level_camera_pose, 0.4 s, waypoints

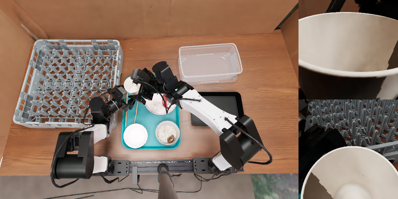R -86 700 298, -83 51 21, 25 0 97, 93. L -96 743 299, 73 11 67, 67 -2 -74, 65. Camera 914, -3 95 32, 100 3 0
R479675325417551521525500597093 L476686325573511567567498426065

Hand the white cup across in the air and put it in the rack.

R490672318422558522530505595093 L466681325566529569574491433024
